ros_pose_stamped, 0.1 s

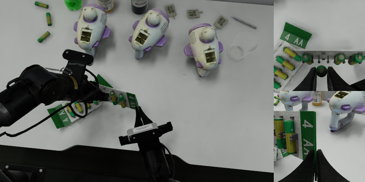R 233 -21 130, 87 37 -32, 39 -92 0, 1. L 266 104 171, 21 -30 -93, -20 -95 26, 13. Camera 101 -30 863, 25 3 -97, 12 -99 0
right_pose: {position: {x: 0.2329, y: -0.0211, z: 0.1298}, orientation: {x: -0.797, y: -0.164, z: -0.570, w: 0.115}}
right_gripper: {position: 0.0013}
left_pose: {position: {x: 0.2659, y: 0.1045, z: 0.1714}, orientation: {x: 0.979, y: -0.084, z: 0.117, w: 0.141}}
left_gripper: {position: 0.0128}

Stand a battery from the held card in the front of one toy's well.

right_pose: {position: {x: 0.2329, y: -0.0227, z: 0.1278}, orientation: {x: -0.800, y: -0.161, z: -0.567, w: 0.112}}
right_gripper: {position: 0.0000}
left_pose: {position: {x: 0.3242, y: 0.1289, z: 0.2204}, orientation: {x: 0.972, y: -0.057, z: 0.213, w: 0.085}}
left_gripper: {position: 0.0000}
